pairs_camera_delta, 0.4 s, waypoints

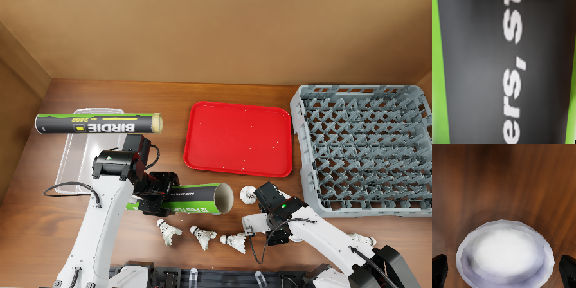R 181 273 832, -1 42 91, -17 -90 41, 84. L -117 156 684, 45 46 77, 18 -89 42, 67. Camera 891, 1 -41 -91

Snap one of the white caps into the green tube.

R: position x=+0 y=+1 z=+0 rotation rx=+0.0 ry=+0.0 rz=+0.0 grip=-26 | L: position x=+0 y=+0 z=+0 grip=-41
